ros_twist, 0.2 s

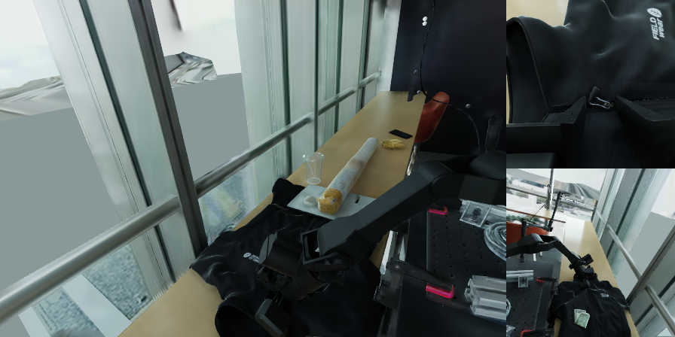R 560 251 40, 55 1 -83, 6 -100 2, 31. Camera 338 563 557, 56 -72 -42, -81 -57 -10

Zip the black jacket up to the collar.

twist: {linear: {x: -0.009, y: 0.156, z: 0.005}, angular: {x: 0.03, y: -0.12, z: 0.12}}
gripper: {position: 0.024}
